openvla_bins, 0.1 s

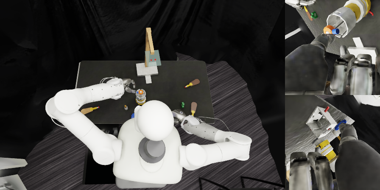R 178 173 1226, -71 29 65, 7 94 -35, 70, tips -51 -61 203, -47 -142 202, -17 -80 100, 3 -81 93, 21 -87 83. L -59 -41 1105, 49 47 74, -15 -79 60, 25, tips -34 86 197, -33 118 197, -13 80 100, 8 81 93, 26 87 83. Camera 1275, 1 -35 -94

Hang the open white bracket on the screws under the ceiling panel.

125 130 132 128 128 128 199 128 128 128 128 128 128 128 128 128 128 128 128 128 128 128 128 128 128 128 128 128 71 128 128 128 128 128 128 128 128 128 128 128 128 128 128 128
